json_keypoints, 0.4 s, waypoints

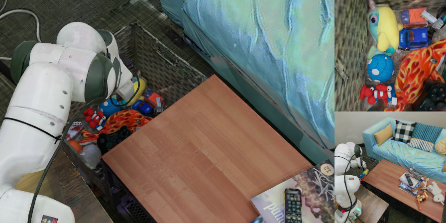R 467 460 -145, 7 7 -99, 15 -99 -6, 79. Camera 60 -411 1310, 30 41 -86, 81 -59 0
{"arm": {"points": [458.4, 451.0, -25.6, 459.9, 508.6, -142.0, 474.5, 410.5, -148.0]}}

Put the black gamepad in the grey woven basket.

{"arm": {"points": [445.2, 434.3, 110.8, 438.4, 484.7, -8.7, 452.1, 386.1, -9.6]}}
